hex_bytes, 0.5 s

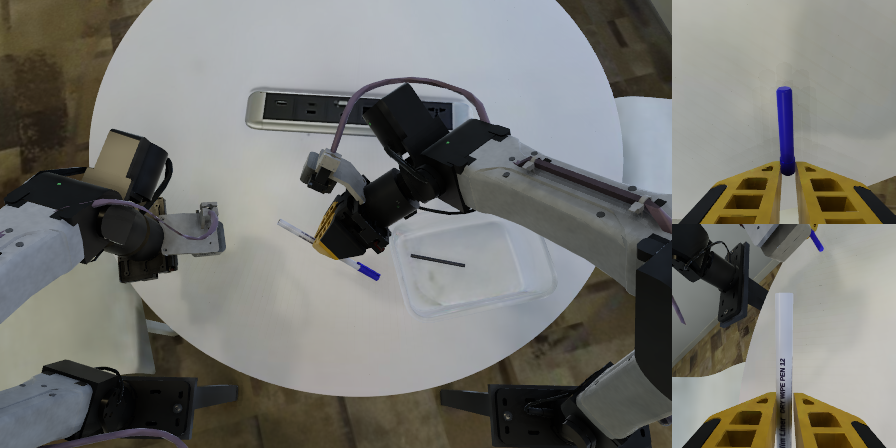R -18 592 172, -76 55 -34, 8 60 80, 8. L -244 660 179, 1 99 11, 18 10 -98, 6. Camera 710, 0 95 31, 100 0 0

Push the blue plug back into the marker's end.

84780781A8363FD8B0FFF94081B67DC1498575AFFF
